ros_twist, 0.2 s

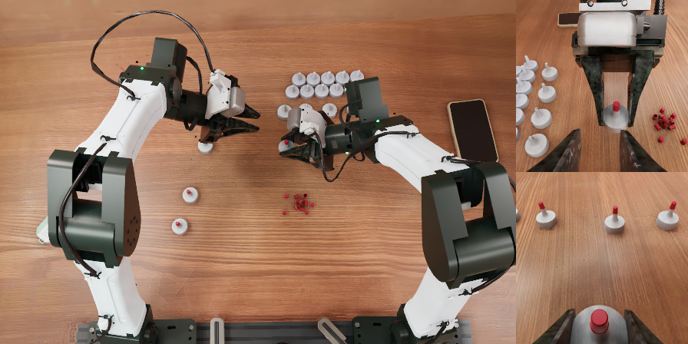R 360 -31 89, 8 86 -50, 99 -12 -5, 32. L 381 34 163, -7 -91 -40, -100 8 -1, 27. Camera 27 9 911, 32 2 -95, -1 -100 -3

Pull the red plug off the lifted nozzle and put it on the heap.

right_twist: {linear: {x: 0.042, y: -0.021, z: -0.016}, angular: {x: -0.03, y: 0.03, z: 0.05}}
right_gripper: {position: 0.020}
left_twist: {linear: {x: -0.003, y: -0.032, z: -0.054}, angular: {x: 0.01, y: -0.02, z: 0.02}}
left_gripper: {position: 0.026}
